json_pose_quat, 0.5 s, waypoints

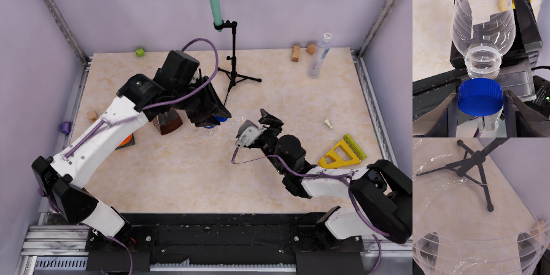R 328 -109 169, 87 48 -6, 38 -60 71, 59. L 258 -3 298, 36 -60 -72, 13 -73 67, 32. Camera -168 4 952, 48 4 -87, 1 -100 -4
{"right": {"position": [0.328, -0.109, 0.169], "rotation": [0.096, 0.580, 0.438, 0.680], "gripper": 0.059}, "left": {"position": [0.258, -0.003, 0.298], "rotation": [0.346, 0.918, 0.125, 0.148], "gripper": 0.032}}

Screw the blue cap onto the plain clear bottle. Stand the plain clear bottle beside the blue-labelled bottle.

{"right": {"gripper": 0.018}, "left": {"position": [0.257, -0.010, 0.290], "rotation": [0.345, 0.918, 0.126, 0.148], "gripper": 0.000}}
